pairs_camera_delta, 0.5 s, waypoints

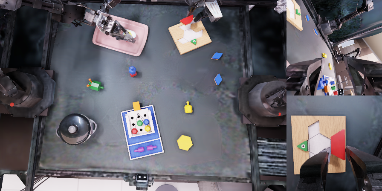R 191 -309 692, -45 27 85, -41 -91 7, 25. L -42 -204 622, 89 45 -8, -16 15 -98, 37. Camera 708, 0 -15 -99

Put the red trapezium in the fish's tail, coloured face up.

R: position x=+6 y=-3 z=+20 rotation rx=-4.4 ry=-0.2 rz=+1.1 grip=-10 | L: position x=+0 y=+0 z=+0 grip=+1
